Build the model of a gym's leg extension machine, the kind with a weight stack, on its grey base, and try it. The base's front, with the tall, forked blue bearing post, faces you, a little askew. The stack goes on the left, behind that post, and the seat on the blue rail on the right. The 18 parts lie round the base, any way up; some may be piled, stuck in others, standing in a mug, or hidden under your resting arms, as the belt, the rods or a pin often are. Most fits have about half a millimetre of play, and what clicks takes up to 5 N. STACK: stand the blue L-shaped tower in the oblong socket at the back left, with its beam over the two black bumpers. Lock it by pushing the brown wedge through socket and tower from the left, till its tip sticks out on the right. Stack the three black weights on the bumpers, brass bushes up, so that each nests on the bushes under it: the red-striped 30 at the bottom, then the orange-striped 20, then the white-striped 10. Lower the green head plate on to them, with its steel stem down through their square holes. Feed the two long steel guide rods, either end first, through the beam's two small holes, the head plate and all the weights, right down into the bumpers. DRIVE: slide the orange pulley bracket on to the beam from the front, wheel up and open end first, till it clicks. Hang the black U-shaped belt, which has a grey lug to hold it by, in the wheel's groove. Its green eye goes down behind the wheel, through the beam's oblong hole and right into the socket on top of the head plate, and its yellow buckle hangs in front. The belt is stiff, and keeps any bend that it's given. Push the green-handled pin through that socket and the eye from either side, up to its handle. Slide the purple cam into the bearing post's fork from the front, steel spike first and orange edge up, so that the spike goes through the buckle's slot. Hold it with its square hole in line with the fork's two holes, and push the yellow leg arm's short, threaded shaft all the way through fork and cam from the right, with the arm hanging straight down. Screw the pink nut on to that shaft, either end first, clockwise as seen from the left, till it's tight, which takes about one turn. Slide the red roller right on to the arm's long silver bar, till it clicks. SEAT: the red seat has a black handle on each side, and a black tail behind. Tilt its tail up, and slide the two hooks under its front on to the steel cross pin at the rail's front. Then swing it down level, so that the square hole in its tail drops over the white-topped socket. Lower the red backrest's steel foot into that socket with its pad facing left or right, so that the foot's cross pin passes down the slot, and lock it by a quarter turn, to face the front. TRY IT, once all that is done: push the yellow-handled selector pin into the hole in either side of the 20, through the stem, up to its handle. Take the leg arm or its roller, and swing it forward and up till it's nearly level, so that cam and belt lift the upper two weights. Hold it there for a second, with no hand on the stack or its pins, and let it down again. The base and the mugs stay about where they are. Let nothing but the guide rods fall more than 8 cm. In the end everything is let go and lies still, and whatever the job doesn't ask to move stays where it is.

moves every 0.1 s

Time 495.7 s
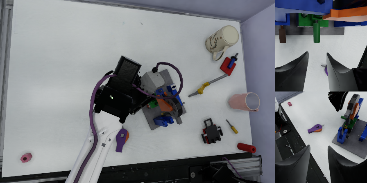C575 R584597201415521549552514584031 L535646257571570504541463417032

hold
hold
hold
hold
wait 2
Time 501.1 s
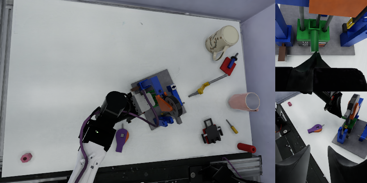C575 R584597201415521549552514584031 L540653255587538530539483410000

L502498502
L501499502
L501499502
L502499502
L501499501
L501499501
L501499501
L501499501
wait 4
L495500499
L489501497
L489501497
L485501495
L483502492
L481502491
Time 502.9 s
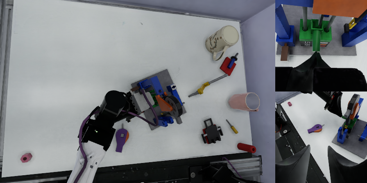C575 R584597201415521549552514584031 L539652256587538531540483410000

L482502488
L482504485
L481506483497502501500
L480508483496501501500
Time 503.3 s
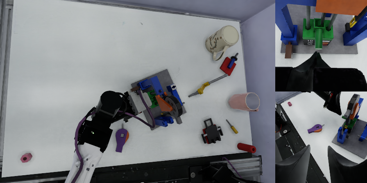C575 R584597201415521549552514584031 L537651257587536533540486409000

L481509483496501501500
L484511482495501501500
L487512482495502501500
L488511483495502501500
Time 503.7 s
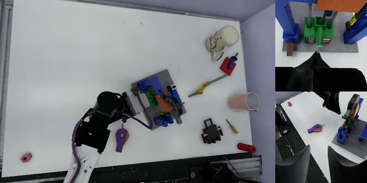C575 R584597201415521549552514584031 L535650256587536533540486409000

L488511484495502501500
L488511484495501501500
L490510486495501501500
L495505490497501501500
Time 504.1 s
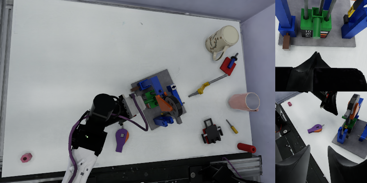C575 R584597201415521549552514584031 L533652253587538531540483410000

L498502495
L499502498
hold
hold
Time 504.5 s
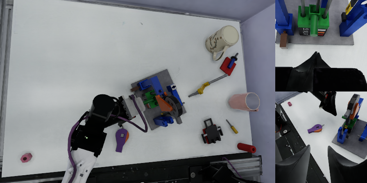C575 R584597201415521549552514584031 L532653252587538530539483409000

hold
hold
hold
R496502509498502499511 L494492503500496500500
R493504519497505497511 L488484505501492500500
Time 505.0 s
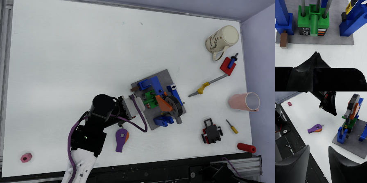C575 R584597202416521549553514584037 L532652252587538531539483410000

R490508532494508496508 L480473507502486499500
R488510543493510495500 L475466509502482499500
R490508543493510497500 L474470508501482499500
R494507544494511498500 L473474507499481499500
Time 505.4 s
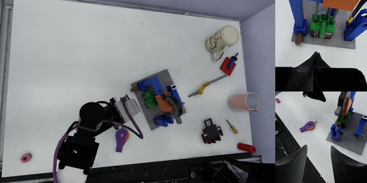C575 R580602214423533554561517577041 L525641254583533544550488415000

R497506543495511499500 L472478506497480499500
R498505542496510500500 L472479504497480498500
R501507543496510500500 L471478502497479498500
R503508543495509501500 L470478501498479497500
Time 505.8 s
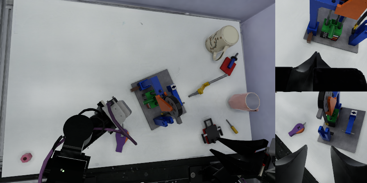C575 R581607227431541560571520567041 L517631254575530558564488424000

R504507541496508501500 L470480500497479497500
R506508538495507502500 L469481499498479496500
R507508537496507502500 L469482498498479495500
R508507535496507503500 L470483497498480495500
